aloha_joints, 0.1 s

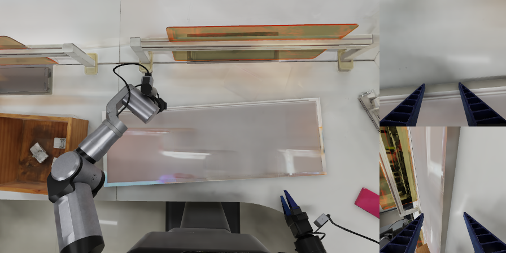R joints 58 -36 4 -97 10 -40 30, 89 -335 66, 85 18 -50, -49 -10 -86, 71. L joints -56 39 -56 -68 57 70 49, 448 192 28, 16 0 -99, 0 -100 0, 61. Camera 304 3 1011, 6 4 -100, 0 -100 -4
[-0.975, 0.673, -0.983, -1.191, 0.990, 1.230, 0.854, 0.59, 1.017, -0.632, 0.066, -1.696, 0.177, -0.695, 0.530, 0.69]

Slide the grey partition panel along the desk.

[-0.923, 0.718, -0.995, -1.323, 0.974, 1.255, 0.790, 0.60, 1.017, -0.632, 0.066, -1.696, 0.177, -0.695, 0.530, 0.70]
